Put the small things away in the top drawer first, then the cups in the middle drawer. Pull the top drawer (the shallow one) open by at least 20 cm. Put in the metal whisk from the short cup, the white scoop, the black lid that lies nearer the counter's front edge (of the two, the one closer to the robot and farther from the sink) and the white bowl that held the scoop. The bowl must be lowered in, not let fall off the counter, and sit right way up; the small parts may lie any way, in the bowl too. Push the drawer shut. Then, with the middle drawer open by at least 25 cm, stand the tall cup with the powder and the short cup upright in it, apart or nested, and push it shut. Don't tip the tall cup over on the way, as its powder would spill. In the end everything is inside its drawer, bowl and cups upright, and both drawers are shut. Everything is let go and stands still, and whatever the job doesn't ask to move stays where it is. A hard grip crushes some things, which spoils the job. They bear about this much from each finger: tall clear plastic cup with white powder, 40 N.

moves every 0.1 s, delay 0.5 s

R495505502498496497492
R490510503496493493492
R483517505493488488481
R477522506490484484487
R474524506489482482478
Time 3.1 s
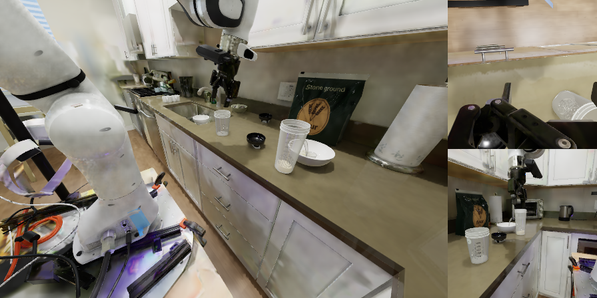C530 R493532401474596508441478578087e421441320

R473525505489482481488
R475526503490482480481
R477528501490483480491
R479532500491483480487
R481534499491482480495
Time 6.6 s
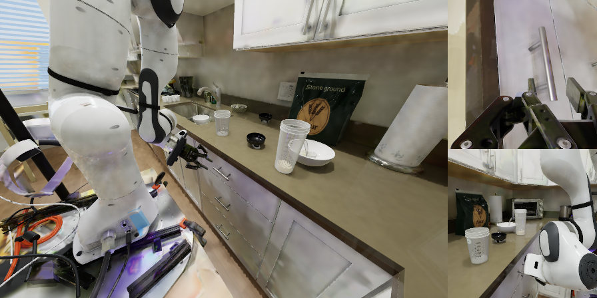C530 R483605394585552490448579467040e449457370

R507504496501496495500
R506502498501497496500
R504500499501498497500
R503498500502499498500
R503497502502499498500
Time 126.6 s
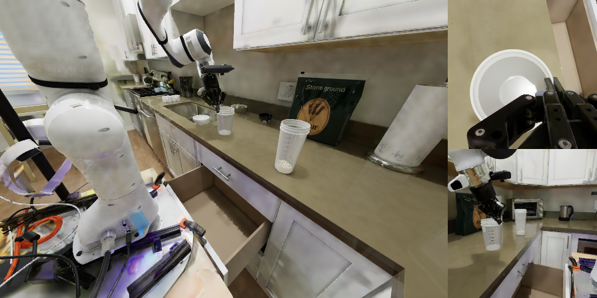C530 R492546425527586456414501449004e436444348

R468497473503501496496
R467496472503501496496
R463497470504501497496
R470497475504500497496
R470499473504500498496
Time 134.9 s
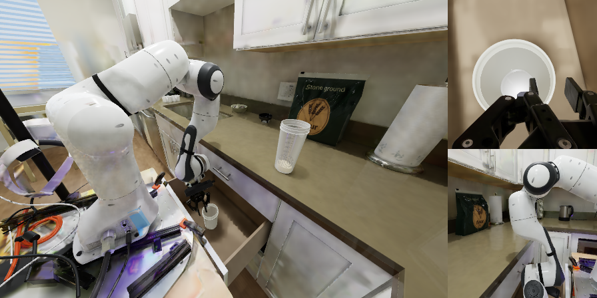C530 R471673375529586458414504449037e473504390

R502413499500496500500
R503430497499497500500
R505425495500496499500
R506422493499496499500
R510414491499496499500
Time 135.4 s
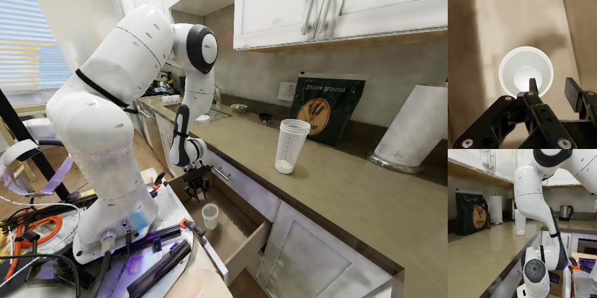C530 R471653380531587462415508447037e468484385

R510430489499497499500
R514427486500497498500
R519425480500497499500
R524419477500497500500
R520436479500497499500
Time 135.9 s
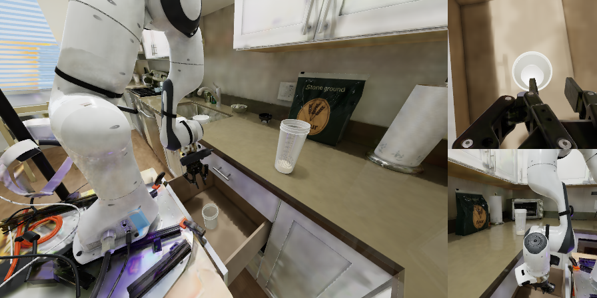C530 R472631384532588466417508445037e460463372

R524435474500497499500
R526435470499497500500
R532430467499497501500
R537426466
R537425465501497502500
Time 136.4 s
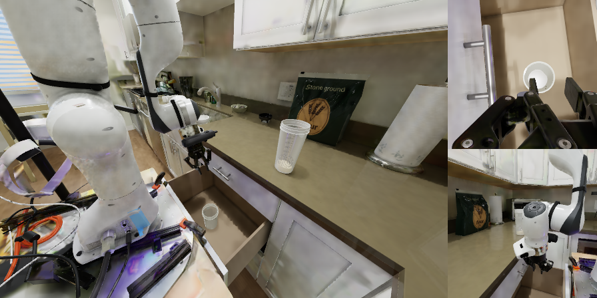C530 R478605384532589468418509443037e441446349

R534426465502497503500
R534429467502497504500
R535431469502497504500
R539434473502497504500
R543437475502497505500
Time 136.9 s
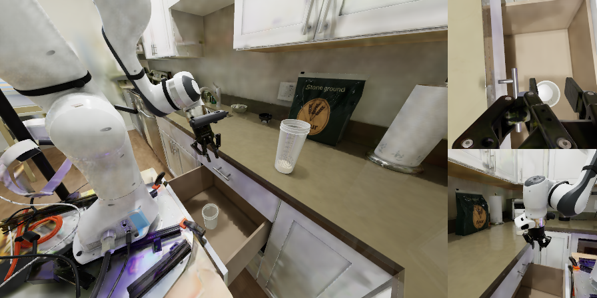C530 R491582377534589469420510441037e422441328

R548441477501497506500
R552445478501498506500
R556449481501498507500
R560453483501497507500
R562457485500497508500
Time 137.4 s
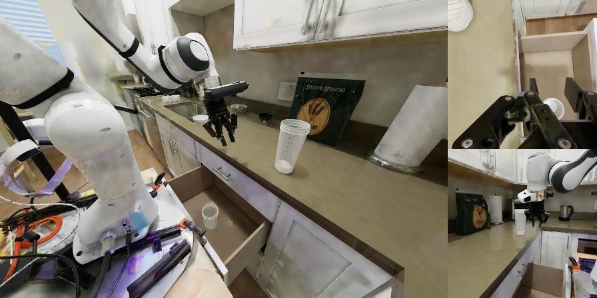C530 R507556366535589471421511439037e409444310

R564459486500497508500
R557470490500497508500
R548480495500498508500
R537490498499498507500
R523496501499498507500
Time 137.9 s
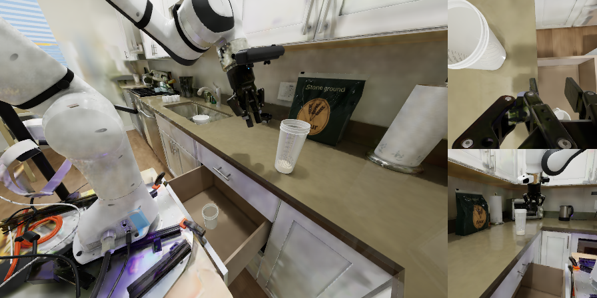C530 R527535359534590474423512438037e410444309

R516503503500498506500
R511507504500498506500
R509509504501498506500
R509510505501498506500
R509509505502498505500
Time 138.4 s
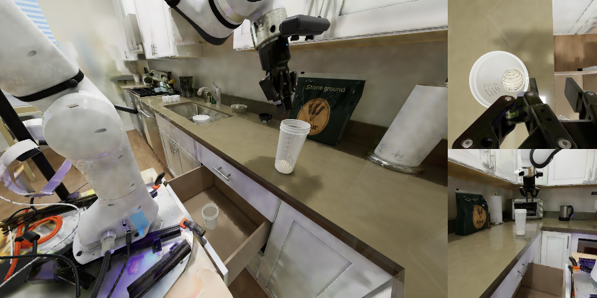C530 R546524355532591474423509437037e421441315

R509508506502498505500
R509508506502498504500
R509508507502497504500
R507506506502497503500
R505504505502498503500
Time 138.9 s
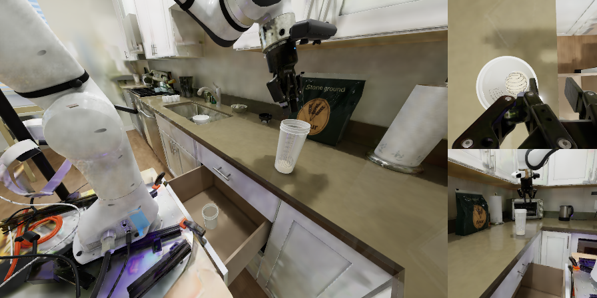C530 R550526356529592473423506437037e426441319

R503503504503498503500
R502501504503498503500
R502501504503498503500
R501501504503498503500
R502501503502498502500
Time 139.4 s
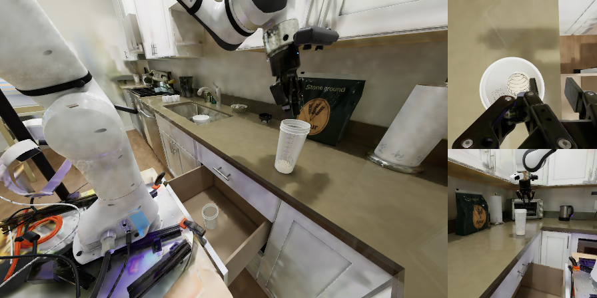C530 R552529357528592472423504436037e429441322

R501501502
R501501502
hold
hold
hold
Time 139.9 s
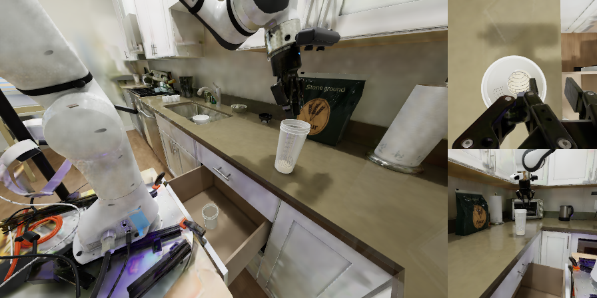C530 R552529358527593474423504436037e430441322

hold
hold
R499512500
R498523501
R497532501
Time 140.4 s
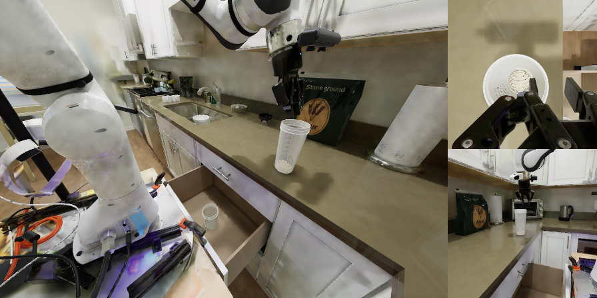C530 R553529358526593475424504435037e430441322

R495537500
R496535499
R496531498
R497520497
R497511496
R498505496499502498463
R498502496499502498463
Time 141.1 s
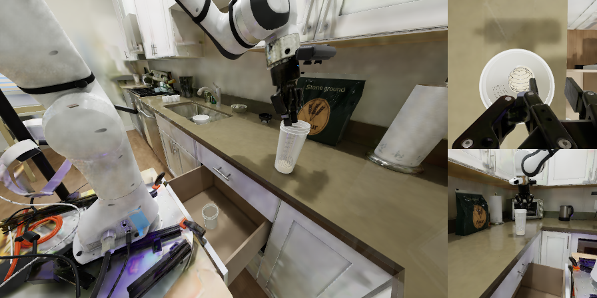C530 R553537359526594476425503434037e433441324

R497501496499502498466
R497501496499502498476
R497501496499502498486
R497501496499501499495
R497501497499500499495
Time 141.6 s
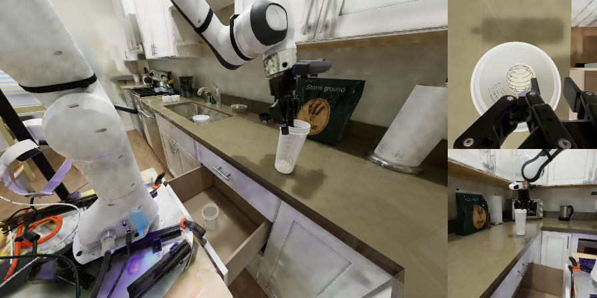C530 R553543360525594476425503434029e435441326

R497501497500500500495
R497501498
R497501498
R498501499
hold
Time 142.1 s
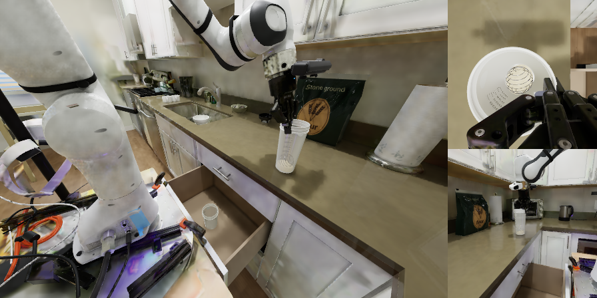C530 R553543359526593475424504435005e435441326

R499493500
R499485500
R499472500
R500459501
R502461502
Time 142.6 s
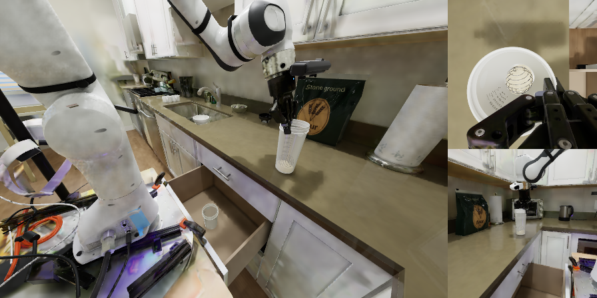C530 R552543358526593475424504435005e434441325

R503469503
R503481504
R502488504
R503490505
R503491505
R503491505
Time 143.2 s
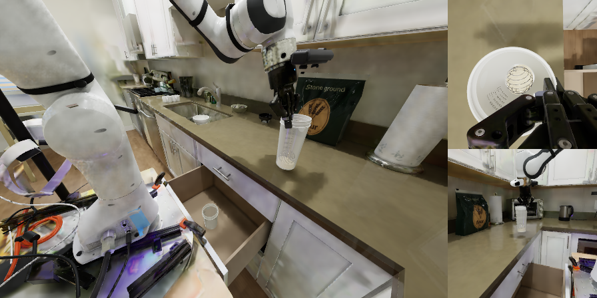C530 R551537357527593474423504436004e431441323

R503494504
R502497503
R501500502
R501502501
R501503501
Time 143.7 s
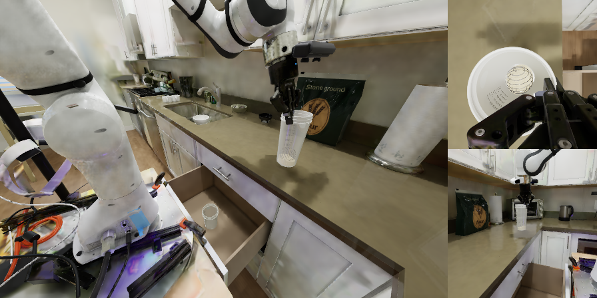C530 R551534358527593475424504435004e430441322

R501502501
hold
hold
hold
hold
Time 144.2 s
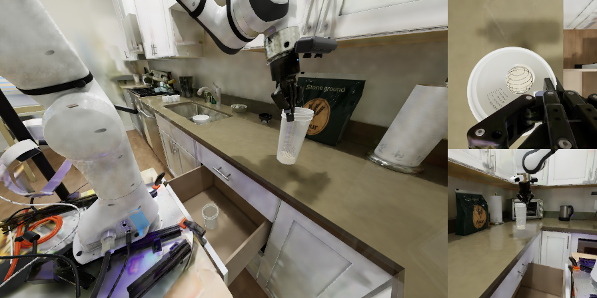C530 R552533358526593475424504435004e430441322

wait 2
R485500502
R470501504
R470501503
R459500503500501499495
R452499502
R446500502499501498495
R454499500
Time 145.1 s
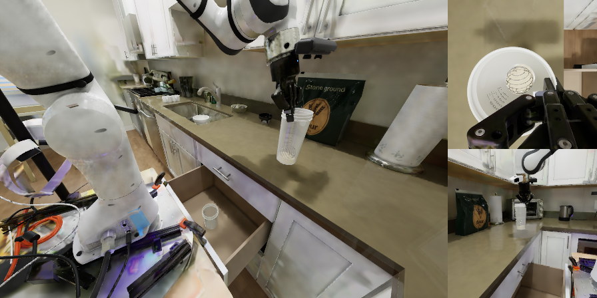C530 R552533359526593475424503435004e430441323

R454499499
R453499497499501497495
R448500498499501497496
R457500497499501497495
R455500498499501497496
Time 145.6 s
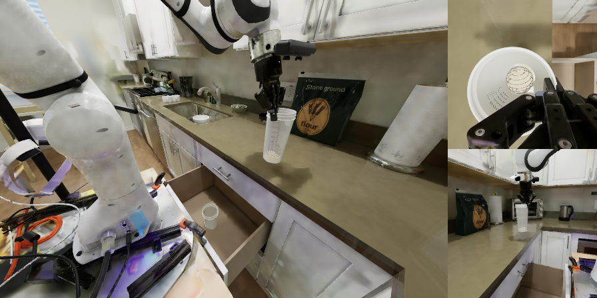C530 R541534362524594475425501434004e425441319

R454501498499501497495
R449502500499501497496
R457502500500501497496
R456503500500502497495
R454505500501502498495
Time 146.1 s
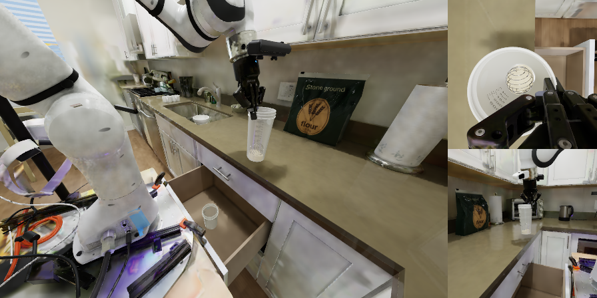C530 R524533364524594474425500434004e414443311

R449507502500502498495
R459506501500502497495
R460511502500502497495
R461517503501502497496
R457522505501502497496
